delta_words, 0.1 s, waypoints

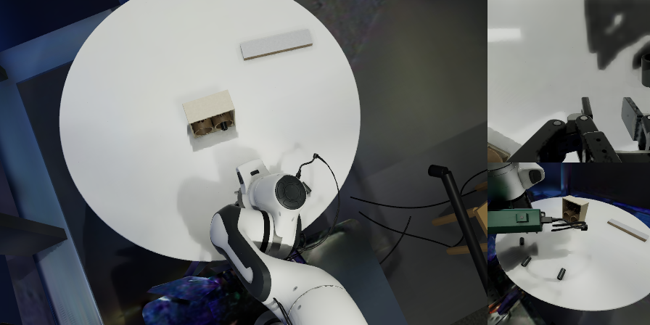R -17 1146 195, -33 94 12, -35 -1 -94, 34. Camera 1212, 0 97 25, 100 0 0

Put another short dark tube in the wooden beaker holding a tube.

R right 4 up 6 near 28 tipaway 1 ccw 6 close 1
